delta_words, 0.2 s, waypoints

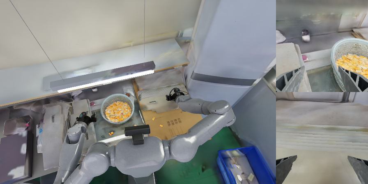R 248 1183 729, -21 67 71, 96 2 27, 82. L -369 1104 531, 11 49 86, 99 -8 -8, 55. Camera 1273, -2 84 54, 100 3 0

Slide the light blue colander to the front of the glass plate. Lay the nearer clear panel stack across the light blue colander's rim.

R left 8 down 3 away 14 ccw 1 L right 5 down 4 away 6 tipaway 0 close 5
